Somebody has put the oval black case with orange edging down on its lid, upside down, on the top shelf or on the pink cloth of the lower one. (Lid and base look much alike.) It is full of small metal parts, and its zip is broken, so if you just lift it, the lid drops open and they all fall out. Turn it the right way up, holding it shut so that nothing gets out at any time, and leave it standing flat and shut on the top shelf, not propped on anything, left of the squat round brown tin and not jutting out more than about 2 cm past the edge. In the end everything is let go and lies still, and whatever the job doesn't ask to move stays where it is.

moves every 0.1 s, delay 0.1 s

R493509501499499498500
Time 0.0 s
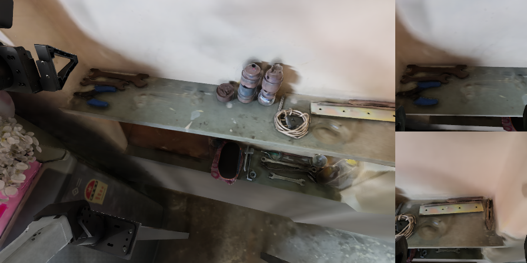C562 R598568288518557580597501477099 L424567328516556581598501480098

R486518503498498495500
R478528504497496492500
R478529505499497490500
R486520506501499490500
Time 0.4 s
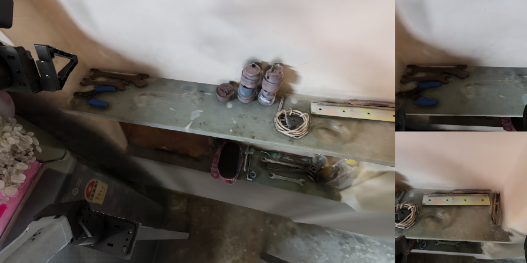C562 R591576288515561578599496484099 L424567328516556581598501480098

R488519507502500490500
R488519509502501489500
R483525510502499489500
R491515508503501491500
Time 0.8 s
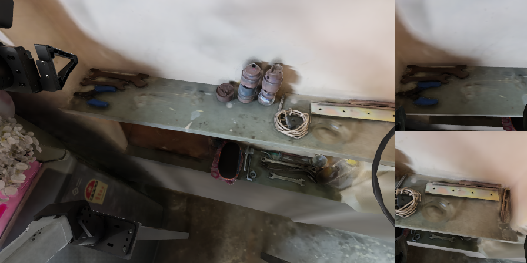C562 R582589289515563576599485493099 L424567328516556581598501480098

R493513508504502491500
R489513510504502491500
R481521511503499490500
R488515508503501493500
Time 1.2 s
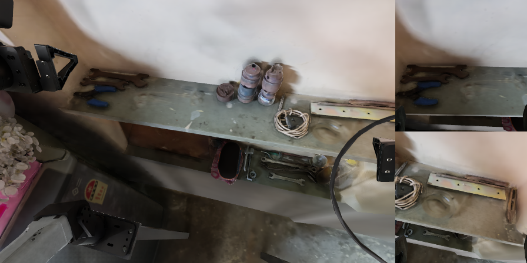C562 R576596290517563576597476498099 L424567328516556581598501480098

R491514508504502492500
R487517509504502491500
R479525510503499490500
R487517508503501493500
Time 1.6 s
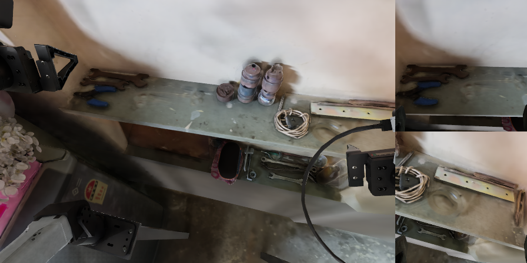C562 R569605291520562576594467503099 L424567328516556581598501480098

R490515508504502493500
R486514508505502493500
R477522507505499492500
R485516506504501494500
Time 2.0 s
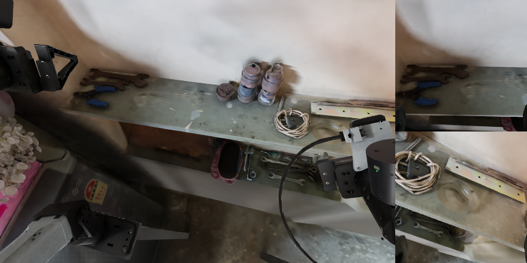C562 R564612292522562575591460507099 L424567328516556581598501480098

R487516505505501493500
R485515505506501493500
R477523504505499491500
R486517503504500494500
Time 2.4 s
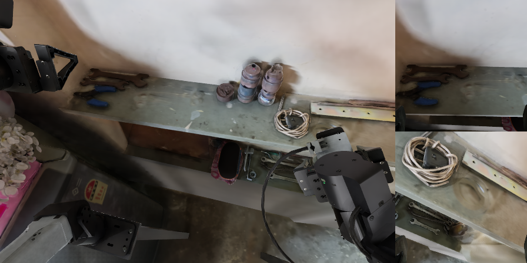C562 R557622292525562574586451512099 L424567328516556581598501480098

R487515503506501494500
R484515504507500494500
R477526502505498491500
R486519501504499494500
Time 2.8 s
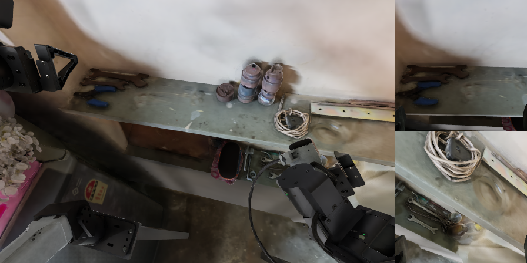C562 R550633292527561575579442518099 L424567328516556581598501480098

R486516502506500495500
R484517503507499495500
R478527501505497492500
R484518502505499495500
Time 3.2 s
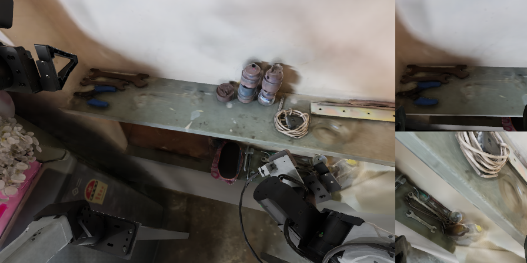C562 R546641291528559576574436522099 L424567328516556581598501480098

R482514506507499496500
R478514509509499497500
R474524507507497494500
R482517505506498496500
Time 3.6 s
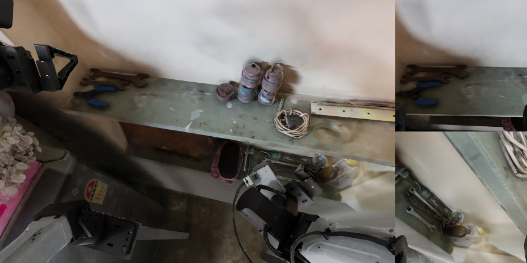C562 R539652290530557577566430526099 L424567328516556581598501480098

R483516505507498496500
R482519506507498495500
R478529505506496492500
R485521503505497494500
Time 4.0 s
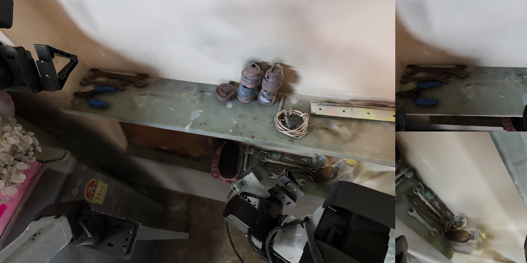C562 R533661290529554579560425528099 L424567328516556581598501480098

R486520504505497494500
R485521505506496493500
R481531505505495491500
R488522503504496492500
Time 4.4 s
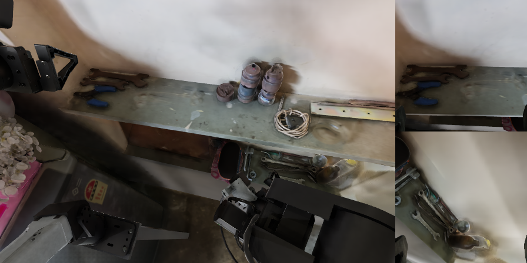C562 R528671291528551581555422530099 L424567328516556581598501480098

R489522503504496492500
R487523505505495491500
R483534505505494489500
R490524502504495490500
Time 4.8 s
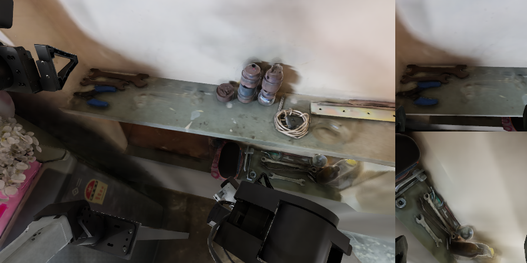C562 R523681292527548583548418532099 L424567328516556581598501480098

R491523502504495490500
R490524503504495490500
R486534504504494489500
R493525501503496490500
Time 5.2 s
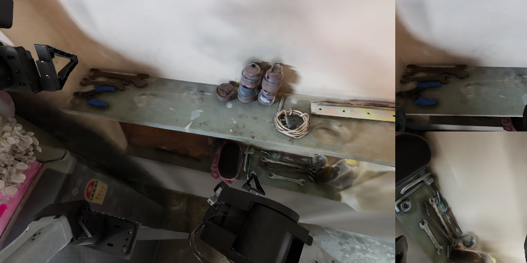C562 R518691294525545586541415533099 L424567328516556581598501480098

R494525500503496490500
R492526502504495490500
R488535503504494489500
R495526499503495490500
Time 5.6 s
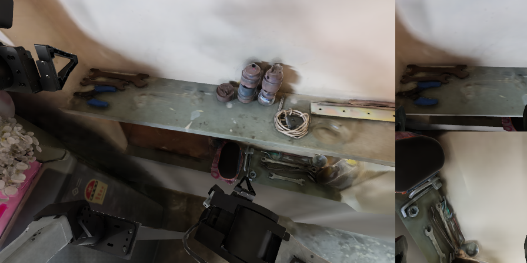C562 R513701295523543588533412534099 L424567328516556581598501480098

R496526499503495489500
R493527500504495489500
R488536502504494489500
R495527499503495489500
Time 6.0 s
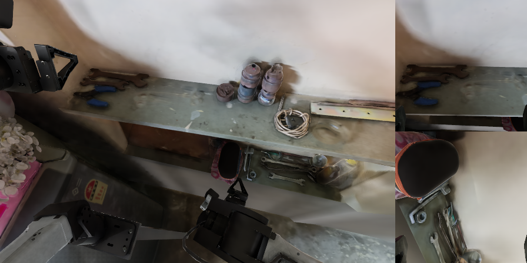C562 R509712296520540589526410535099 L424567328516556581598501480098

R497527498503495488500
R496526499503495489500
R492529500503494490500
R496527498503495490500
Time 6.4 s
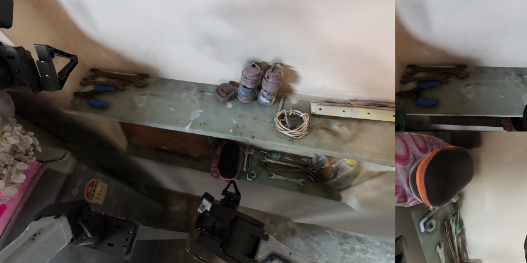C562 R506721296517538591517408535099 L424567328516556581598501480098

R501517497502497491500
R502513498502497492500
R501511498502498493500
R500513498503498494500
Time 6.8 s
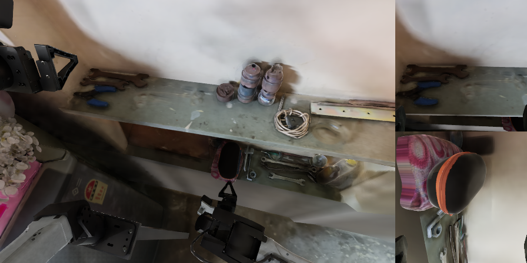C562 R504727297515537592510407535099 L424567328516556581598501480098

R503513497502498494500
R505512496502498494500
R505510496502499494500
R502510497502499495500
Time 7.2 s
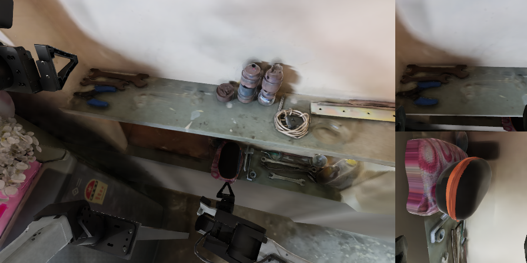C562 R503731297514536592507407535099 L424567328516556581598501480098

R502509497502499496500
R504508496502499495500
R507506495502500495500
R507504495501500496500
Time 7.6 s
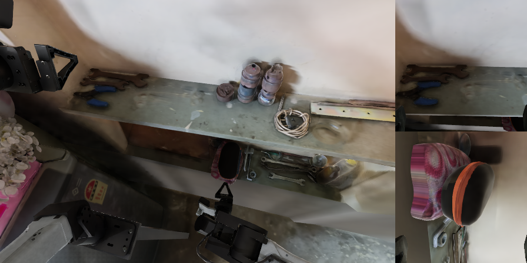C562 R502733297513535593505406535099 L424567328516556581598501480098

R506502496502500497500
R506502496502501497500
R506501496502501497500
R506502497
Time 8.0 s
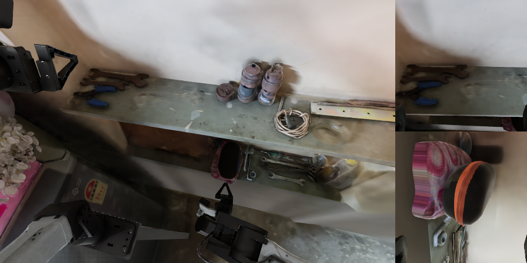C562 R502733297513535593504406534099 L424567328516556581598501480098

R505501498
R503501499
hold
hold
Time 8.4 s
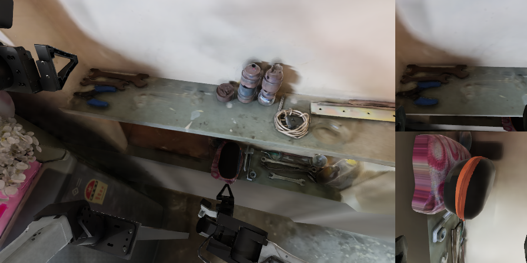C562 R504733296515533593502406533099 L424567328516556581598501480098

hold
hold
hold
R501503513498500502500
R502506524497500503500
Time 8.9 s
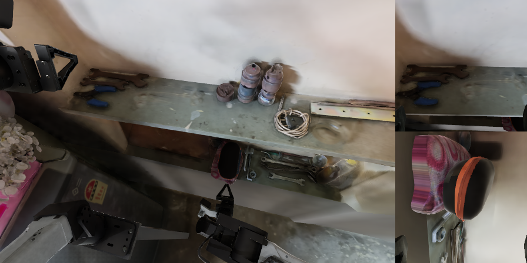C562 R503733296515533593502406533099 L424567328516556581598501480098

R501506524496500504500
R502506526496500504500
R499506522495499504500
R496506521496498505500
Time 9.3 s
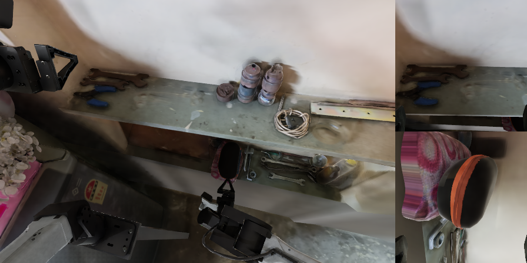C562 R505734303516535592504406535099 L424567328516556581598501480098

R497506519496498504500
R498506515496498504500
R499506512497498503500
R499505511497498503500
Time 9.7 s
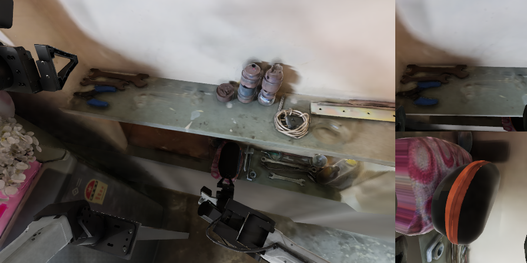C562 R504735308516538591507407537099 L424567328516556581598501480098

R499505511497498503500
R500504512497498503500
R499504512497498503500
R499504509498498503500
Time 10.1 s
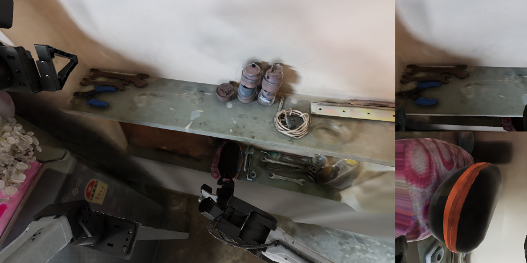C562 R504736310515539591507408538099 L424567328516556581598501480098

R498503506498498502500
R499503504498498502500
R499503503498499502500
R499502503
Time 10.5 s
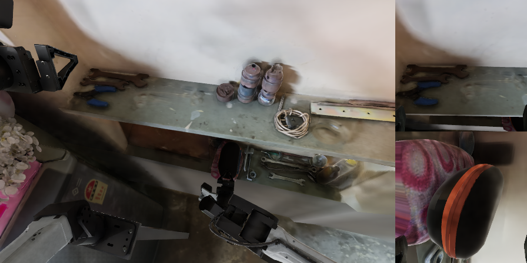C562 R504736311515539591507408539099 L424567328516556581598501480098

R499502503
R499502503
R500501503
R499500502
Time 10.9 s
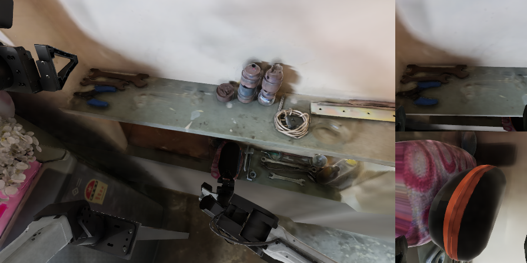C562 R504737311514541590508409540099 L424567328516556581598501480098

hold
hold
hold
hold
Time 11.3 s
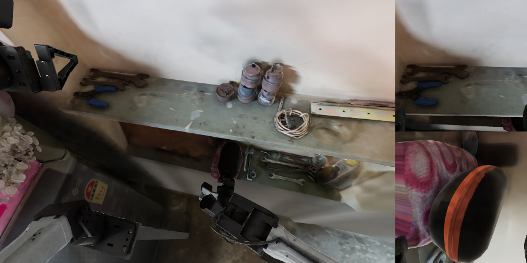C562 R504737312514541590508409541099 L424567328516556581598501480098

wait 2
R500498508
R502498515
R503497520
R505498519
R504498515
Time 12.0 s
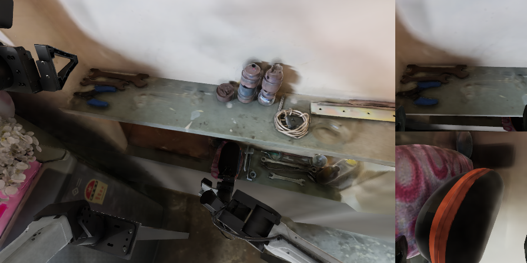C562 R504736316514542590510409541099 L424567328516556581598501480098

R504496517
R506494520502500500500
R507492522
R507491520504501500500
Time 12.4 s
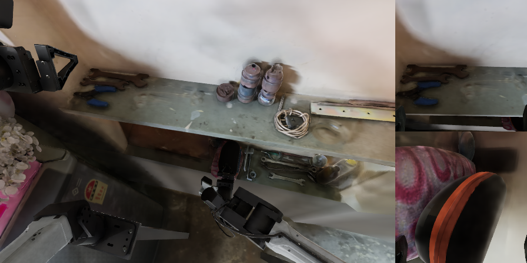C562 R504737318512543589507410543099 L424567328516556581598501480098

R507491518504502501500
R507490520505503502500
R508488523505503502500
R509488525505504502500
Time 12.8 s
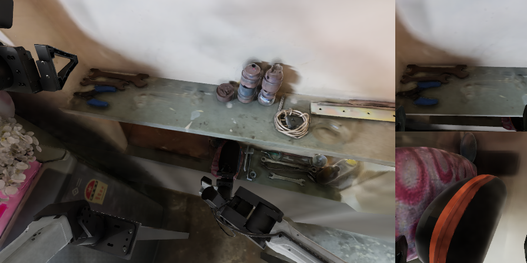C562 R504737318511544589504410543099 L424567328516556581598501480098

R510487527505504503500
R510486527505505504500
R510486526506505504500
R511485526506506504500
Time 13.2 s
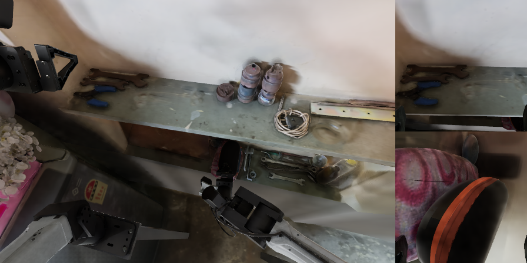C562 R503737318510544589502410544099 L424567328516556581598501480098

R511485526506506504500
R511485526506506504500
R511485526506506504500
R511485526506506504500
R511485526506506505500
R511485526506506505500
R511485526506506505500
R511485526506506504500
R511484526507506504500
R511484526507507504500
R500500500500500500500
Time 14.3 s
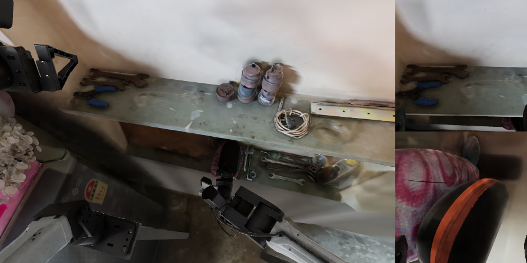C562 R503738318509545589502411545099 L424567328516556581598501480098

hold
R501499502
R502499502
R502500496500503502500
R502500491500505504500
R502500490500505503500
R505500489500507506500
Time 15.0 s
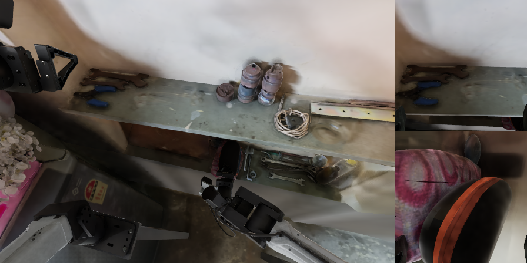C562 R504739318510546588506411545099 L424567328516556581598501480098

R504498490501509508500
R503496490502510511500
R498492495502507509500
R496490498505514523500
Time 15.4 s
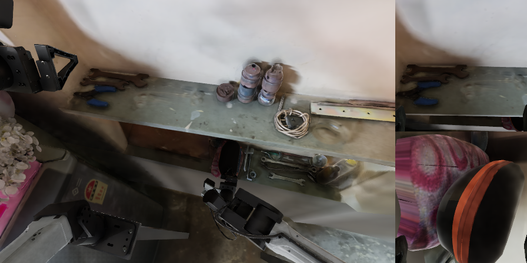C562 R507741314513548587515412546099 L424567328516556581598501480098

R494488502508521538500
R491486505511528552500
R490486505512531558500
R490486505512533561500
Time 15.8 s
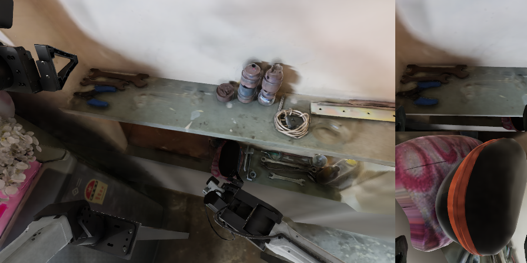C562 R508742313514549586551422536099 L424567328516556581598501480098

R490486505513534563500
R490486505513534564500
R490486505513534564500
R492487507509527549500
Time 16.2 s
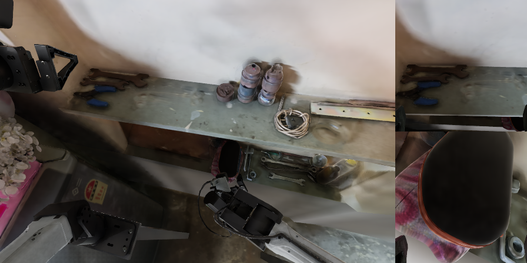C562 R508742313514549586596471501099 L424567328516556581598501480098

R494488508505519534500
R496490509502512523500
R495490508501507514500
R495491507500504508500
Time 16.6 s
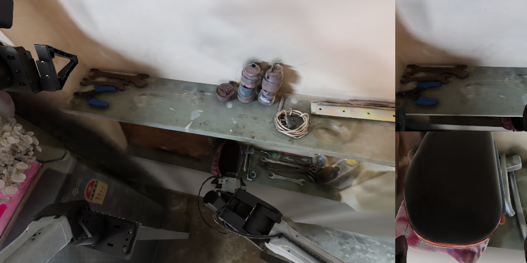C562 R508741313513550586599499485099 L424567328516556581598501480098

R495491507501502504500
R494491506
R494491506
R494491506
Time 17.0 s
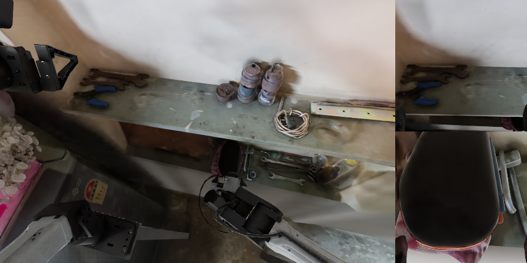C562 R508741313513550585599502483099 L424567328516556581598501480098

R494491506
R496493505
R499497502
R502501499
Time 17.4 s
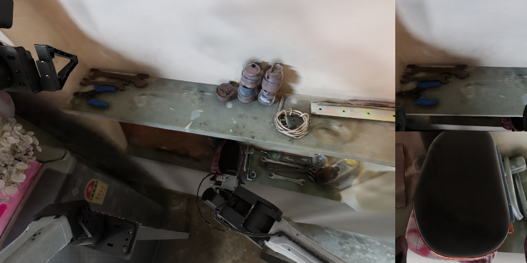C562 R506738315513549586598504483099 L424567328516556581598501480098

R503503498
R503502498
R503502498
R502502498
R502501499
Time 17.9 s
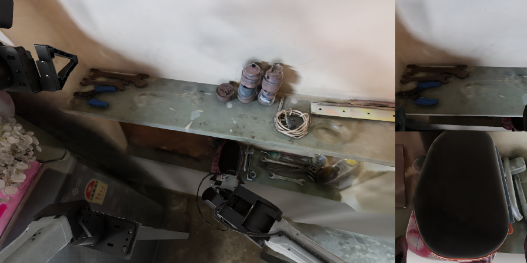C562 R506739315513550586598504483099 L424567328516556581598501480098

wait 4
R502502505499500500500
R503503510
R503504515
R501504517
R501506512498498500500
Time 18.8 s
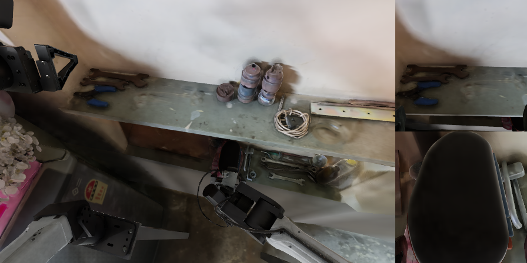C562 R507737321514549586598505481099 L424567328516556581598501480098

R504510505496498499500
R505513499496498498500
R503512497497498498500
R501510496498498499495
